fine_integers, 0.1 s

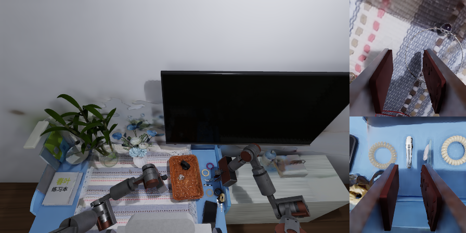R 422 -293 103, 0 37 -93, 100 0 0, 19. L 427 48 30, 10 -19 -98, -90 -44 -1, 26. Camera -51 -37 1222, 67 -1 -75, -2 -100 -1
42210,-29307,10322,-20170,-20069,-3884,1864,42678,4817,3043,25634,-16013,2756,2641

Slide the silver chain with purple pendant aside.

42266,-29109,10404,-20129,-20048,-3926,1791,42785,4621,2119,25645,-16009,2763,2118
